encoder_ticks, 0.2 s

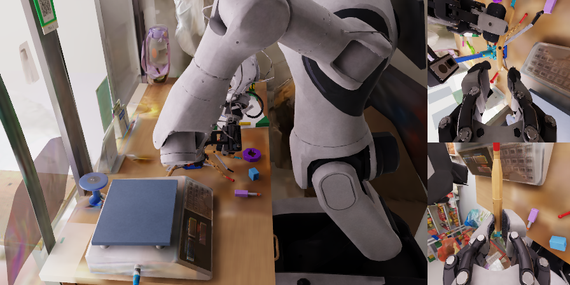R joints -9 -69 -17 -114 67 35 -16, 274 143 170, 19 69 -70, 10 -73 -68, 11. L joints -41 -63 90 -99 87 38 45, 332 186 208, -16 -74 -65, -12 67 -74, 24. Camera 245 1013 825, 6 -81 -58, -100 -7 0
1950,1267,1855,750,2805,2445,1862,11,1586,1335,3068,926,3032,2475,2560,24

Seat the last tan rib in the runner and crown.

1950,1267,1855,750,2805,2445,1862,0,1577,1355,3063,930,3043,2462,2566,25
